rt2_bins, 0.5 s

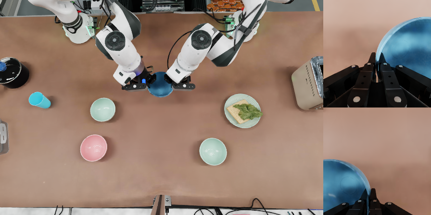R 453 -54 191, 0 21 -98, 2 -98 -21, 6. L 447 71 185, 0 -22 -97, 3 -97 22, 7. Camera 854 31 1052, -32 -2 -95, -1 100 -2

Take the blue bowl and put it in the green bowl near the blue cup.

0 129 129 127 128 128 128 254 128 128 128 128 128 128 154
